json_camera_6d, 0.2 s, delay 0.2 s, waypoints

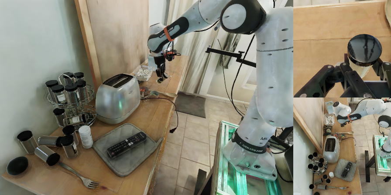R 112 -140 1007, 20 81 55, -37 58 -73, 42. Camera 795, 5 -84 -54
{"arm": {"position": [0.112, -0.140, 1.007], "rotation": [0.908, 0.057, -0.416, -0.370, 0.577, -0.728], "gripper": 0.042}}

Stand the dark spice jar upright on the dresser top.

{"arm": {"position": [0.130, -0.148, 1.042], "rotation": [0.823, -0.341, -0.455, -0.176, 0.609, -0.773], "gripper": 0.002}}
